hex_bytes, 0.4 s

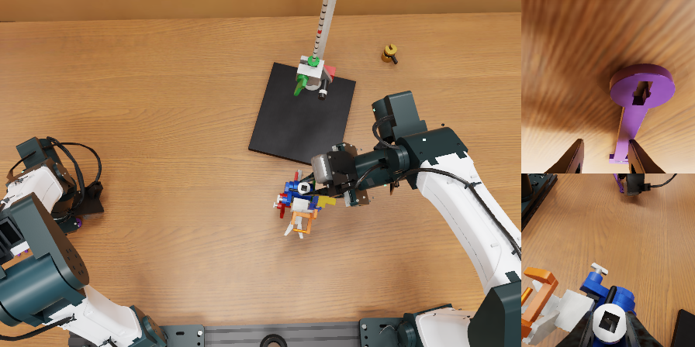R 84 726 221, -85 52 -10, -19 -14 97, 22. L -438 909 190, -46 87 -19, 44 4 -90, 29. Camera 928, 0 95 32, 100 0 0

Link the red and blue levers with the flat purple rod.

800800800800800800FFF7FF7FF8007F77FA7F6AD6
